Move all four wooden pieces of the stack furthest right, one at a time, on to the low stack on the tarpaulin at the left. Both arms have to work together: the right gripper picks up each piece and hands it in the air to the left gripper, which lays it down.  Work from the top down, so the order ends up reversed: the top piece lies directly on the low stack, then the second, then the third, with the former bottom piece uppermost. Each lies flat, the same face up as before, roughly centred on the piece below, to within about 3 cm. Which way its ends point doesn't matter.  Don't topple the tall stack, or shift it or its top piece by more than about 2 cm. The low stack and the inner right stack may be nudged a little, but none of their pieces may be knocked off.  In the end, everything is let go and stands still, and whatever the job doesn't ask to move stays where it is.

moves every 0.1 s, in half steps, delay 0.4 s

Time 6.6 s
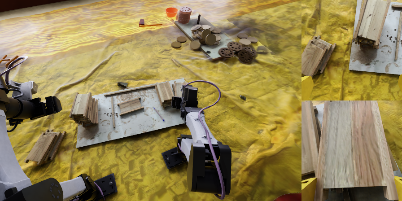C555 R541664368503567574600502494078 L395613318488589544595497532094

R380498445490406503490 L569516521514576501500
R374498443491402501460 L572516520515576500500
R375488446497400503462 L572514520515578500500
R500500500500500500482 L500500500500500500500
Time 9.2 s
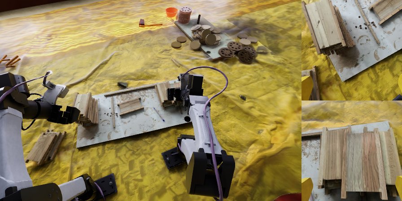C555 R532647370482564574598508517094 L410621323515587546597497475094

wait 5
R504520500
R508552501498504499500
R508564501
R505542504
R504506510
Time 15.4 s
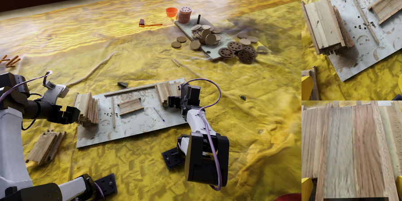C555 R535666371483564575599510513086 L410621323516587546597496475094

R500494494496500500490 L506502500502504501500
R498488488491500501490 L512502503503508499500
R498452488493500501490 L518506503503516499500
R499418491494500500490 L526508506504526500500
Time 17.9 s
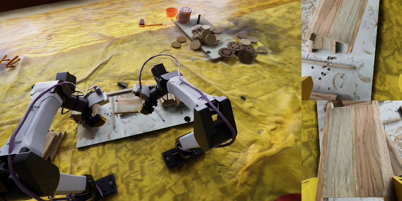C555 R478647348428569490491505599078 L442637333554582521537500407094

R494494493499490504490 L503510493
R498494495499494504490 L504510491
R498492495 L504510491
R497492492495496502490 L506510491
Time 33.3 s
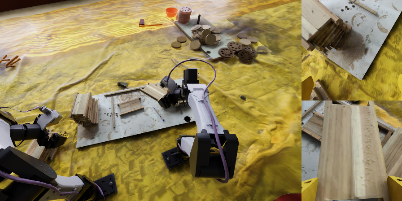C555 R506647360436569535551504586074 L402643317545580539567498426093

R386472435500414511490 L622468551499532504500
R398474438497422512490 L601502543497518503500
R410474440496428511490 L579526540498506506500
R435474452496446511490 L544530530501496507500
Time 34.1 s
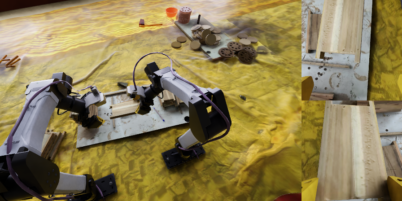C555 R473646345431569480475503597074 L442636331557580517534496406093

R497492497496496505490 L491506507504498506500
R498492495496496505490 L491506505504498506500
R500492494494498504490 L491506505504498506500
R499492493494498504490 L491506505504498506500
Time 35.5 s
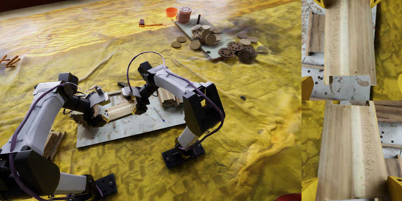C555 R469646345433569474464500593074 L443638333556581519536497407093

R499492491492498503490
R499492491492498503490
R499492491492498503490
R500490489492498503490
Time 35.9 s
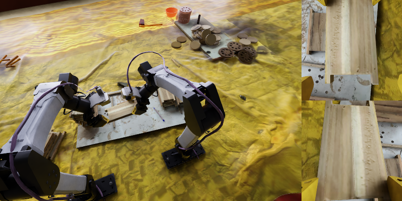C555 R469646344433569474464500593074 L443639333555581520537497407093

R500496496497498501490 L503506503504500500500
R500500500500500500490 L508514507
L513522512508500497500
L516520515509500495500
L517516516510502496500
L519508516510502496500
R501500496 L518506514510502496500
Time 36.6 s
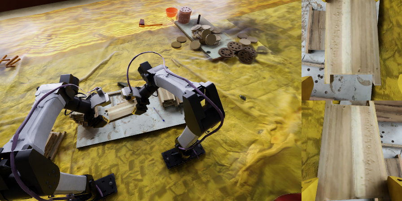C555 R469646345433570475464500593074 L443641333555581520538497407093

R501500496 L515506510509502495500
R501500496 L514504508506502496500
R500500496 L514502508506502496500
R500500496 L517504507506502496500
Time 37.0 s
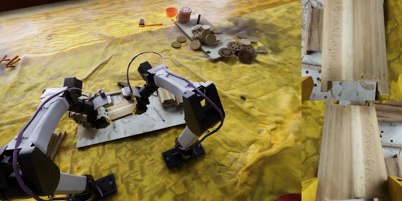C555 R469646345433570475464499593074 L444646335555581521538499408093

R501500496 L514504503504502495500
R501500496 L512498503504502495500
R501500496 L509492504504502495500
R501500496 L509492504504504495500
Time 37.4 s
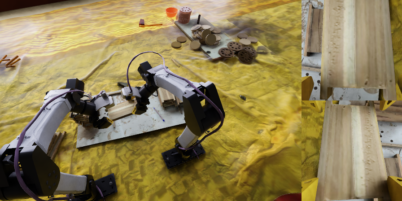C555 R469646345433570475464499593074 L445648336555581523538500408093

R501500496 L510492502504504495500
R500500496 L510492502
R500500496 L510492502
R501500496 L510492502
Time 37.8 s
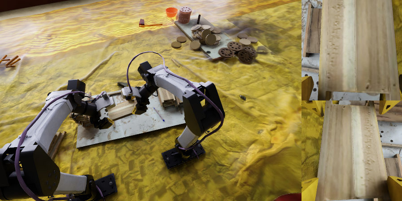C555 R469646345433570475464499593074 L445649336555580523538500408093

R501500496 L511492500
R500500496 L509492499
R500498496 L509492499
R500500496 L509492499
R501500496 L509494499
R501500496 L509494499
R500500496 L508494501
R500500496 L506494500
R500500496 L506494500
R500500496 L506494500
R500500496 L506494500
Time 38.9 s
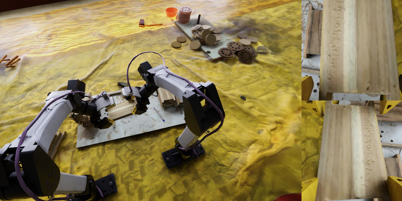C555 R469646345433570475464499593074 L445649336556580523538500408094

R501500496 L506494500
R501500496 L506496500
L504496500
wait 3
L500498500502500501460
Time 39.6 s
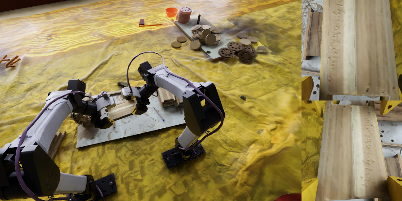C555 R469646345433570475464500593074 L446649336557579523537500407094

L500498500502500501460
L500498500500500500460
L499498502502500501460
L499498502502500501460
L499498502502500501460
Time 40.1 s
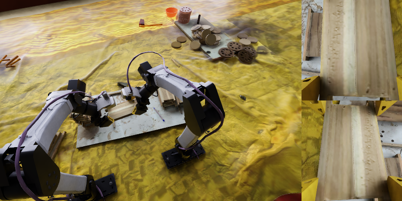C555 R469646345433570475464500593074 L446649336557579523537500407075

hold
hold
R498498499499500502522
R498498499500500500522
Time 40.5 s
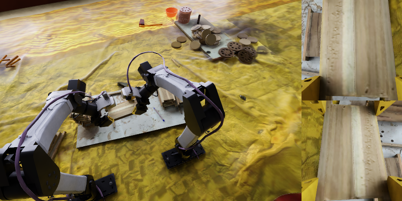C555 R469646345433570475464499593074 L446649336557579523537500407074

R498498499500500500519
hold
R503504503
R503506503
R516504509 L487494495
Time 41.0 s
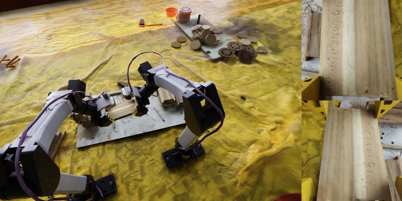C555 R469646344432568474464500593094 L446649336557579523537501407074

R530502516503502497500 L473492491
R562498527501506498500 L442482477501500498490
R587496535501508498500 L416474467
R606498536499530497500 L388468451500488496490
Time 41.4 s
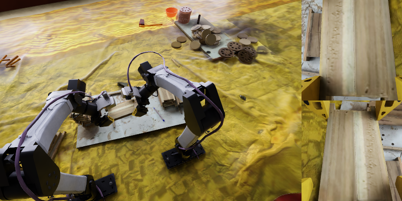C555 R469645344431567473464500593094 L446649336557579523537501407074

R613500535499548497500 L378466438500480496490
R606504525499562497500 L371476423498468495490
R596504523501570496500 L373482419496460494490
R589508531502574494500 L376490418494456493490
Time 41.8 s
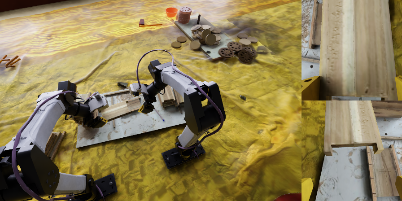C555 R479645350428566478471500596094 L436648334555579526540503408074

R590512540502580494500 L378498417493452491490
R594516546501584492500 L378500417492450488490
R597516549501586492500 L377502419492448488490
R598514552502586490500 L373502424492448488490
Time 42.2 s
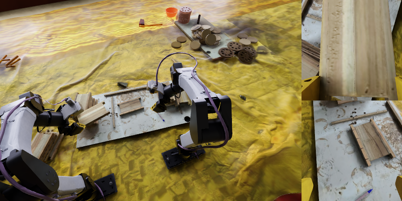C555 R498647354424565504507502600094 L408644323545579541562506422074

R601512553501588492500 L370504426492446488490
R605512555501590492500 L370508426493446486490
R610510555501592492500 L372512427493444486490
R612508553503594493500 L384532434493452484490
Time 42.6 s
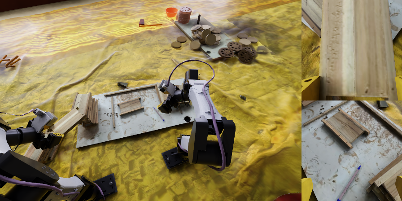C555 R510649357429564529541504591094 L388643311532580551581504442074

R616504555506596491500 L394548442495456485490
R617508553506594490500 L418572457494470487490
R617510553508594490500 L435584468495480491490
R600532546508576490500 L451590478496490494490
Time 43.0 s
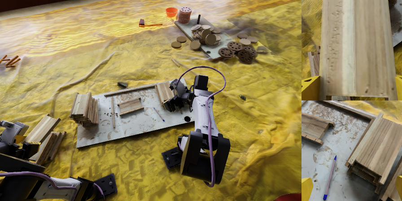C555 R524652363449565556577507563094 L364644298516580559596502471074

R583546540511562489500 L462598481496494494490
R562538533513542488500 L475586481497496492490
R548520530516530487500 L481568484496496494490
R538488535519520486500 L489542489498498495490
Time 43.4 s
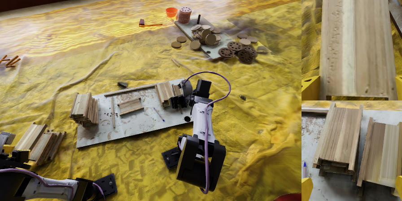C555 R535657366470568567593507535094 L353652293511580559598500482074

R530474533519514486500 L498528495499498493490
R527474528516512487500 L505526493497498490490
R525478523513512488500 L509526493496498488490
R526480521511514489500 L509524493496498488490
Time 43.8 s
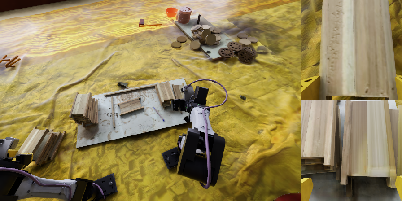C555 R540668367480569569598508520094 L349662292510580559599500483074

R523482518509512488500 L512524492497498486490
R524484516508514490500 L512524492497498486490
R526484517508514490500 L512524492497498486490
R526484517508514490500 L512524492497498486490
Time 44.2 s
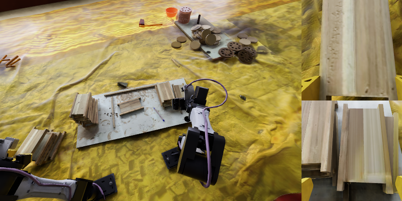C555 R540667369481567572598506520094 L348663292508580559599502483074

R526484517509514488500 L512524492497498486490
R526484517509514488500 L509520493498498488490
R526484517509514488500 L509512493497498490490
R524484516508512490500 L507504494498498495490
R524484516508512490500 L506502496
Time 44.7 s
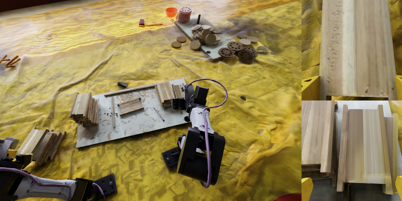C555 R540667369481567572598506520094 L348664292509580559599501483074

R521486513508512490500 L506502496
R521488513506512491500 L506502496
R519488512506510491500 L506502496
R517488511506510491500 L506500496
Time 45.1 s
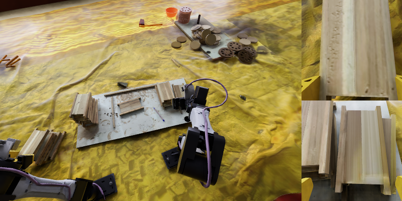C555 R541666369482566573598505519094 L348666292511580559599498483074

R517488511506510491500 L506500496
R517488511506510491500 L504500495
R517488511506508491500 L506500496
R517486511507508492500 L506500496
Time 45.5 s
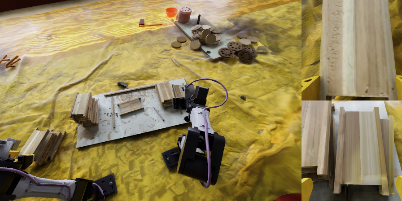C555 R541666369483566573598505518094 L349666292512580559599498483074

R517486511507508492500 L504500495
R517486511507508492500 L504500495
R517488511506508491500 L504500495
R515488510506508491500 L504500495
R516488509505508493500 L504500495
R514490508505508493500 L504500495
R512490509504506495500 L503500497
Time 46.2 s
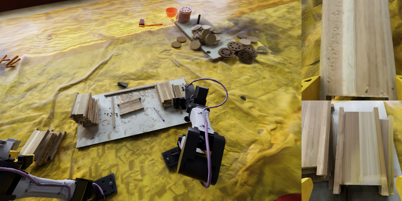C555 R542666370484566573598505518094 L349666292512580559599498483074

R512490509504506495500 L503500497
R512490507504506495500
R512490507504506495500
R512490509504506495500
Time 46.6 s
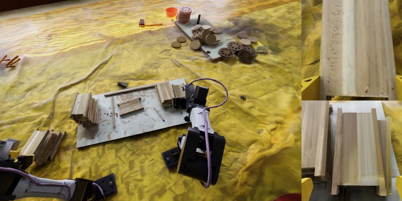C555 R542666370485566574598504517094 L349666292512580559599497484074

R510490508504506495500
R512490509504506495500
R512490507504506495500
R512490509504506495500
R512490507504506495500
R513498510505508493495 L500504500
R517508511505508493495 L500508500
R517518511505508493500 L500516500
R515524510505508493500 L497518501
R515516510505508493500 L493518501
R514508512507506494500 L491518501
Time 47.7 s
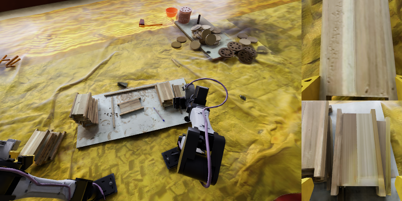C555 R542666370485566574599503517091 L349666291513580558599496484074

R514502514507506494500 L491518501
R513506512507506494500 L491518501
R512504509506506496500 L488516502
R510506508504506495500 L488514502
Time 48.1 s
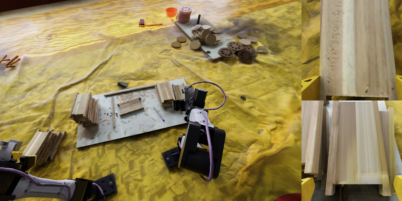C555 R543671370486566573599503516090 L351668291514580558599495484074

R510506508504504495500 L488514502
R510504508504504495500 L491512501
R510500508504504495500 L491510501
R510494508504504495500 L491508501
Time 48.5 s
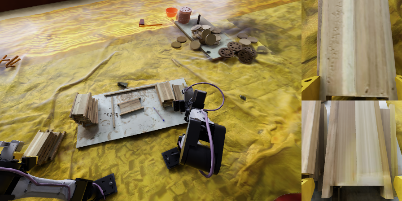C555 R543673370486566574599503516090 L351670291514580558599495484074

R510492508504504495500 L491506501
R510494508504504495500 L493506501
R510494508504504495500 L493504501
R510494508503504497500 L495504502
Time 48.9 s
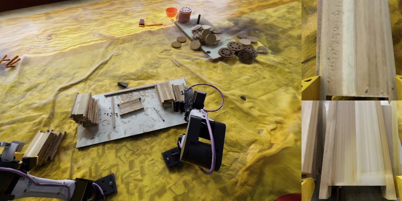C555 R543675370486566574599503516090 L350671291513580558599495484074

R509496506503504497500 L495504502
R509496506501504496500 L495504502
R507496505503504497500 L495504502
R509496506503504497500 L496502500
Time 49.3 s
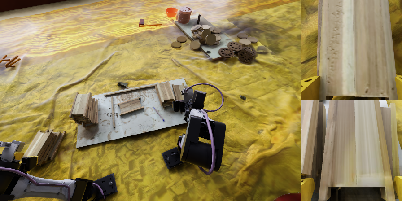C555 R543674370486565574599502516090 L350671291513580558599496484074

R509496506503504497500 L496502500
R509494506503504497500 L496502500
R506494507 L497502501
R507496505 L496502500
R507496505 L497502501
R509496506501504496500 L496502500
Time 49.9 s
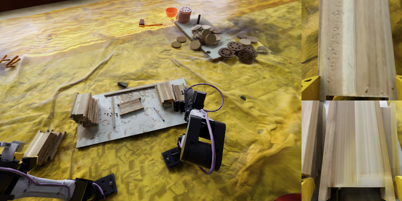C555 R543675370486565575599502516090 L350671291513580558599496484074

R507496505 L496502500
R509494506 L496502500
R509494506501504496460 L496502500499500502522
R509494506501504496460 L496502500499500502522
R509496506501504496460 L496502500499500502519
R509494506501504496460
R509494506501504496460
R509494506501504496490
R508486501499504497490 L501490498
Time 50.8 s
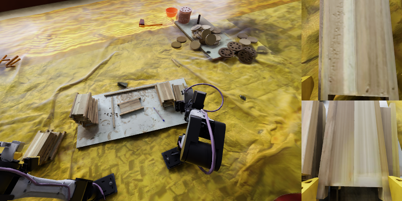C555 R543675370486565575599502516072 L350671291512580558599496484093

R506478496494504498490 L500478496
R506440496496504499490 L501446492
R506404500 L501412487500502500500
R500370504501500498490 L539390505499516502500
R493362497498494499490 L583382525499530502500
R451396476493470501490 L630396546499544502500
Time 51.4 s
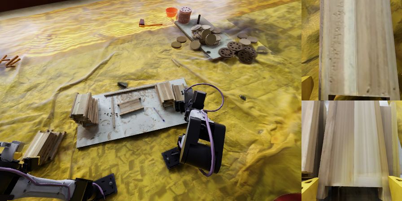C555 R542673369486567573599503516072 L350670291513580558599496484093

R414430457490444503490 L649412558499552502500
R384470445488424502490 L657432559500552500500
R375486441491414501490 L659448550499550497500
R374486443497410501490 L654452551499548497500
